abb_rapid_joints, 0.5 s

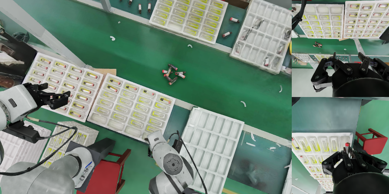R joints -7 10 56 -155 -8 170 -33, 257 6 69, 1 20 -98, -100 0 -1, 18. L joints 2 -63 9 -161 4 126 7, 350 417 398, 48 -1 -88, -1 100 -2, 88. Camera 367 76 930, 13 6 -99, 36 -93 -1
T_ROB_R: MoveAbsJ [-6.9,10.3,56.0,-155.4,-8.0,169.7,-33.3], vmax, fine, tool0;
T_ROB_R: g_MoveTo 18.2;
T_ROB_L: MoveAbsJ [2.1,-62.8,8.9,-160.6,4.2,126.2,6.6], vmax, fine, tool0;
T_ROB_L: g_MoveTo 87.6;

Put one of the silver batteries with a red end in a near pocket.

T_ROB_R: MoveAbsJ [-4.3,11.2,52.9,-155.5,-10.5,170.6,-31.6], vmax, fine, tool0;
T_ROB_R: g_MoveTo 0.0;
